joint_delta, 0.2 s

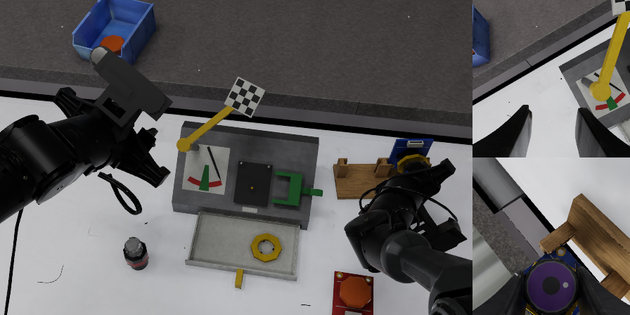R joints 21 123 -66 71 -42 81, 514 -248 72, 81 -36 -46, -18 60 -78, 34. L joints -27 88 -68 25 29 -13, 408 153 239, 75 -11 -65, -40 -85 -33, 33. Camera 18 -46 758, 57 10 -81, 18 -98 0

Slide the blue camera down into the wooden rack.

R503486493505483495466 L500500500500500500501
